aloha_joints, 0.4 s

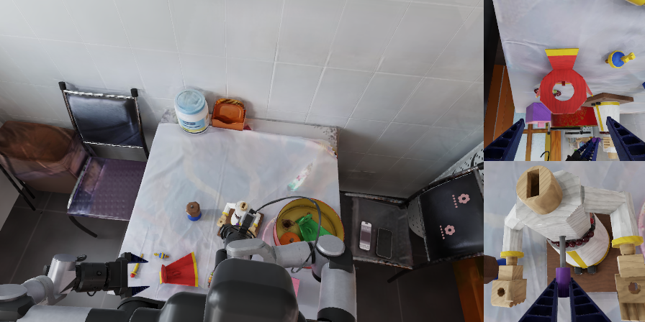R joints -69 -24 76 -117 -21 97 33, 368 31 143, 65 8 -75, -25 -92 -31, 13. L joints 33 98 -22 -100 172 46 53, 170 336 106, 22 -67 -71, 95 31 0, 84. Camera 28 0 1264, 49 3 -87, 11 -99 2
[0.573, 1.702, -0.386, -1.747, 3.004, 0.810, 0.927, 0.82, -1.202, -0.427, 1.322, -2.049, -0.371, 1.686, 0.576, 0.13]

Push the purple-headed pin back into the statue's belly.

[0.573, 1.702, -0.386, -1.747, 3.004, 0.810, 0.927, 0.83, -1.227, -0.436, 1.341, -2.046, -0.389, 1.673, 0.593, 0.00]
